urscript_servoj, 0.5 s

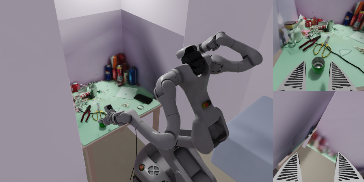R joints -124 -54 127 -161 125 -72 -20, 330 -323 369, 78 1 -62, 34 -84 42, 119. L joints 99 17 -45 -145 -28 52 -25, 376 411 89, 78 -9 -61, -11 -99 0, 79. Camera -798 1073 1244, 64 -53 -56, -64 -77 0
servoj([-2.1698, -0.9366, 2.2116, -2.8085, 2.1733, -1.2519, -0.3535]) # right
rq_move(2) # right
servoj([1.7341, 0.2919, -0.7834, -2.5380, -0.4963, 0.9102, -0.4355]) # left
rq_move(87) # left

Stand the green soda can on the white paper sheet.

servoj([1.6915, 0.3171, -0.6885, -2.4495, -0.4524, 0.8551, -0.4071]) # left
rq_move(85) # left
